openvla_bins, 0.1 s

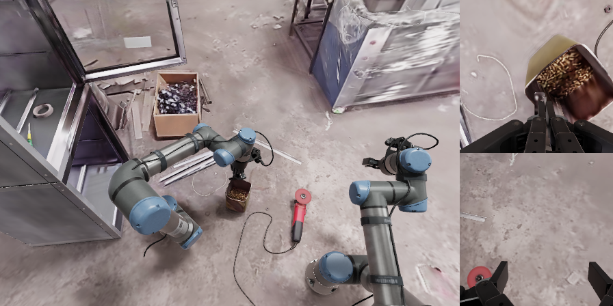R 608 61 1094, 17 13 98, 94 28 -20, 88. L 26 121 1319, -14 63 77, 45 73 -52, 4. Camera 1357, 0 -57 -82

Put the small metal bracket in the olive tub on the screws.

128 128 128 128 128 128 255 128 128 128 129 129 128 1
